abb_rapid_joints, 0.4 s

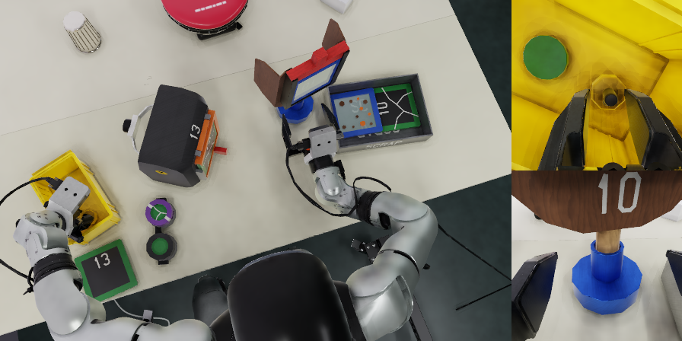R joints -41 -50 80 15 64 -42 -42, 374 -171 78, 100 0 -4, 0 -100 0, 81. L joints -53 68 -56 44 -28 20 -59, 302 325 36, 23 -24 -94, -71 -70 0, 27. Camera 81 20 955, 23 -7 -97, -28 -96 0
T_ROB_R: MoveAbsJ [-41.1,-49.6,79.5,15.0,63.7,-42.2,-42.0], vmax, fine, tool0;
T_ROB_R: g_MoveTo 81.2;
T_ROB_L: MoveAbsJ [-53.3,68.0,-55.6,44.3,-27.8,20.3,-59.4], vmax, fine, tool0;
T_ROB_L: g_MoveTo 26.8;

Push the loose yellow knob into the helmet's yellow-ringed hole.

T_ROB_R: g_MoveTo 81.8;
T_ROB_L: MoveAbsJ [-53.1,67.9,-55.9,44.4,-27.7,20.1,-59.5], vmax, fine, tool0;
T_ROB_L: g_MoveTo 22.0;
